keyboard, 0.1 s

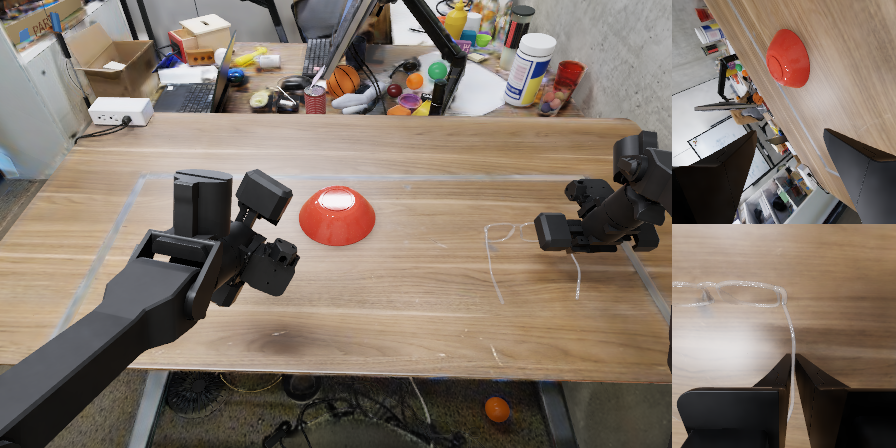R 424 581 479, -3 96 28, 100 3 2, 2. L -112 450 414, 20 53 83, -49 78 -38, 61. Camera 641, 0 73 68, 100 0 0

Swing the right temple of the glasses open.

R> f3 s2 x2
